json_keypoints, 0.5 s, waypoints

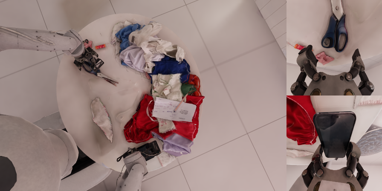R 288 -185 45, 1 0 -100, -1 -100 0, 81. L 254 409 39, 3 -7 -100, -92 -39 0, 113. Camera 395 -33 1107, 6 12 -99, 90 -43 0
{"right": {"points": [287.3, -185.2, 164.9, 288.7, -134.5, 45.0, 287.3, -235.4, 44.8]}, "left": {"points": [251.1, 417.3, 158.4, 193.0, 382.8, 38.9, 315.7, 435.1, 38.6]}}

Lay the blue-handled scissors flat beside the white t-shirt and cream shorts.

{"right": {"points": [287.0, -185.3, 164.8, 288.2, -155.2, 44.9, 287.4, -214.7, 44.7]}, "left": {"points": [258.6, 404.7, 130.2, 197.0, 378.2, 10.3, 320.1, 430.9, 10.2]}}
